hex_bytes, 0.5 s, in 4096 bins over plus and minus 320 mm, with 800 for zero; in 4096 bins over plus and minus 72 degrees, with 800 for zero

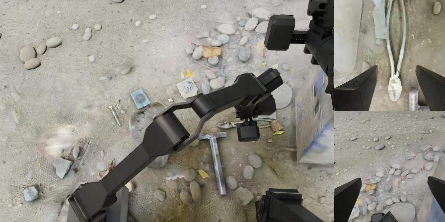R 279 497 391, 5 51 86, 100 -1 -6, 86. L 241 910 329, 20 98 1, 4 0 -100, 48. Camera 881, -1 93 36, 100 1 0

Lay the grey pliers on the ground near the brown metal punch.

8008008008008008000007E97FE8B58008008006F7
